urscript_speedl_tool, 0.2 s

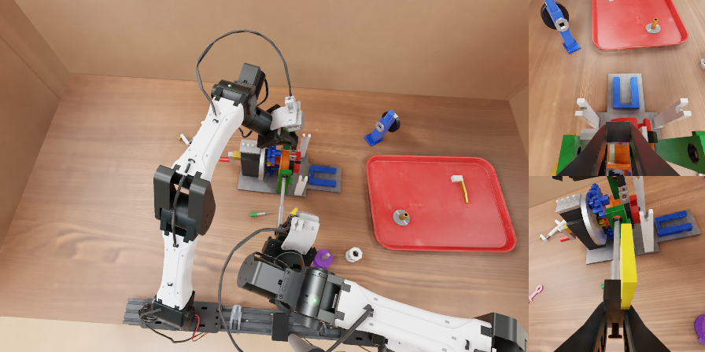R 54 669 157, -4 62 78, 95 27 -17, 14. L 85 684 400, 77 63 -8, -11 0 -99, 18. Camera 868, 1 92 40, 100 -2 0

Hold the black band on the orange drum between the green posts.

speedl(in_tool([0.000, 0.000, 0.000, 0.00, 0.00, 0.00]), a=5) # right
rq_move(255) # right
speedl(in_tool([-0.003, -0.001, -0.003, 0.00, 0.00, 0.00]), a=5) # left
rq_move(248) # left
